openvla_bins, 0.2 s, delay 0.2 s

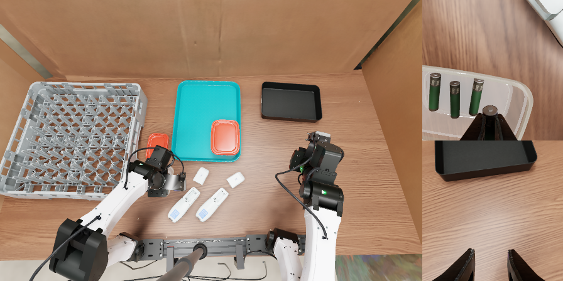R 306 37 747, 20 -38 90, 97 23 -12, 21. L -185 176 879, 2 34 94, 2 94 -34, 9. Camera 945, -1 -37 -93

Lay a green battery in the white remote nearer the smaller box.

128 128 128 128 128 128 60 142 130 124 130 128 98 0
